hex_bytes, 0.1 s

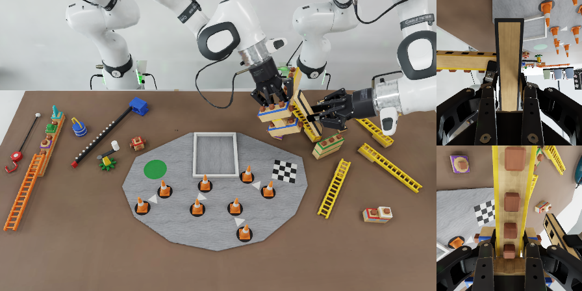R 216 694 643, 49 75 -45, 75 -62 -22, 32. L 284 644 587, -78 57 24, -30 -1 -95, 31. Camera 890, 3 81 59, 100 -3 0

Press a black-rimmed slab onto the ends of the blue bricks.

7FE822802800800800FFF80A7F97F6800800800FFF
